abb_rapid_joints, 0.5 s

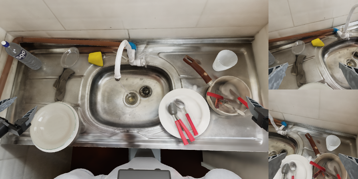R joints -29 66 60 -129 120 51 34, 257 -309 391, 73 19 -65, 25 -97 0, 82. L joints 3 52 -23 -124 -75 41 -52, 253 403 285, 76 -29 -58, -37 -93 -1, 83. Camera 157 1 837, 26 5 -97, 0 -100 -6
T_ROB_R: MoveAbsJ [-28.7,66.4,59.9,-128.5,119.7,51.2,33.9], vmax, fine, tool0;
T_ROB_R: g_MoveTo 82.0;
T_ROB_L: MoveAbsJ [2.8,52.3,-22.8,-124.0,-75.3,41.1,-51.9], vmax, fine, tool0;
T_ROB_L: g_MoveTo 82.6;

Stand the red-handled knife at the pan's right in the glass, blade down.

T_ROB_R: MoveAbsJ [-53.2,65.5,61.0,-119.9,113.4,49.7,37.5], vmax, fine, tool0;
